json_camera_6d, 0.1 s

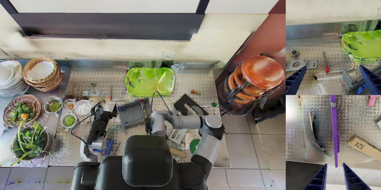R 97 331 1042, 4 62 79, 97 -20 11, 32. L -235 57 1090, 15 -77 62, 99 14 -7, 103. Camera 1171, 2 -41 -91
{"right": {"position": [0.097, 0.331, 1.042], "rotation": [-0.224, -0.763, 0.607, 0.974, -0.200, 0.107], "gripper": 0.032}, "left": {"position": [-0.235, 0.057, 1.090], "rotation": [0.037, -0.627, -0.778, 0.988, 0.140, -0.066], "gripper": 0.103}}

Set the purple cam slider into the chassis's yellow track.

{"right": {"position": [0.097, 0.336, 1.046], "rotation": [-0.223, -0.751, 0.621, 0.974, -0.203, 0.104], "gripper": 0.031}, "left": {"position": [-0.235, 0.057, 1.090], "rotation": [0.037, -0.627, -0.778, 0.988, 0.140, -0.066], "gripper": 0.103}}
